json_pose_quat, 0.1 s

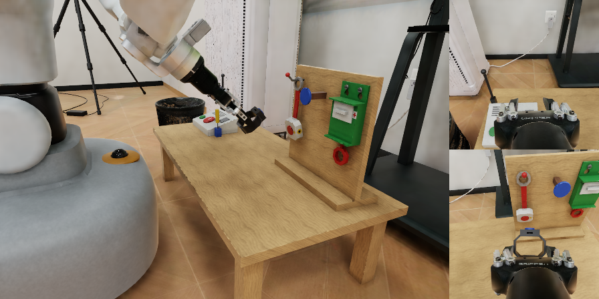R 488 -132 368, 73 -8 -68, -14 -99 -3, 66. L 537 227 408, 82 2 -58, 3 -100 0, 54. Camera 162 -740 559, 37 85 -36, 92 -40 0
{"right": {"position": [0.488, -0.132, 0.368], "rotation": [0.016, 0.914, -0.070, 0.399], "gripper": 0.066}, "left": {"position": [0.537, 0.227, 0.408], "rotation": [0.008, -0.888, -0.012, -0.460], "gripper": 0.054}}

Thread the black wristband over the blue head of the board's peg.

{"right": {"position": [0.488, -0.162, 0.392], "rotation": [0.020, 0.869, -0.052, 0.492], "gripper": 0.054}, "left": {"rotation": [0.007, -0.888, -0.012, -0.460], "gripper": 0.055}}
